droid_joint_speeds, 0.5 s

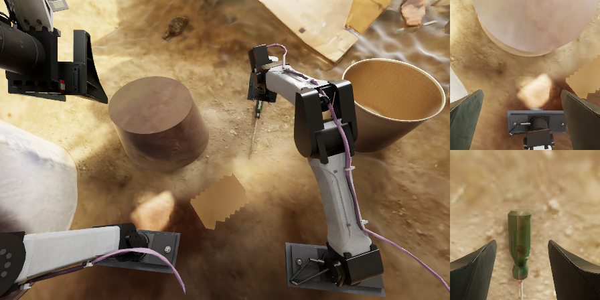R joints 20 152 124 -31 16 24, 570 -86 39, 57 -9 -82, -14 -99 0, 57. L joints 10 84 110 -86 4 10, 274 302 389, 49 1 -87, -2 -100 -2, 87. Camera 48 -18 647, 42 10 -90, 8 -99 -7

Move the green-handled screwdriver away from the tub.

[0.00, 0.09, -0.03, 0.09, 0.00, 0.00, 0.33, 0.00, 0.00, 0.00, 0.00, 0.00, 0.00, 0.00]
